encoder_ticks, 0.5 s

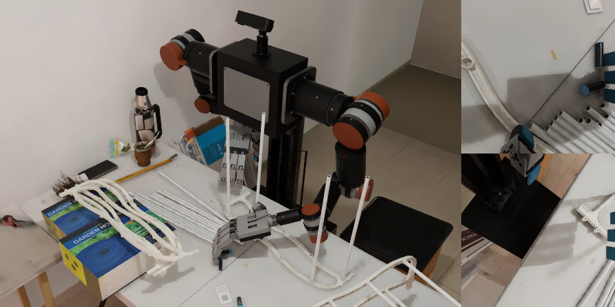R joints 80 -97 -16 88 -77 -79 -103, 43 -25 101, -23 -8 -97, -97 8 22, 142, tips -102 -34 149, -166 -203 125, -134 -219 125, -105 -236 124. L joints -72 -91 -105 105 -75 -62 -95, 357 249 42, -14 14 -98, 95 -27 -18, 141, tips -104 37 147, -154 200 130, -125 218 128, -94 234 127. Camera 1417 1106 1380, -62 -55 -56, -67 75 0
2954,949,1861,3044,1174,1153,875,142,-102,-34,149,-166,-203,125,-134,-219,125,-105,-236,124,1226,1011,854,3241,1197,1338,968,141,-104,37,147,-154,200,130,-125,218,128,-94,234,127

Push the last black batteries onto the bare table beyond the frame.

2954,949,1861,3044,1174,1153,875,142,-102,-34,149,-166,-203,125,-135,-219,125,-105,-236,123,1252,1024,827,3265,1172,1337,963,142,-104,37,147,-154,200,130,-125,218,128,-94,233,127
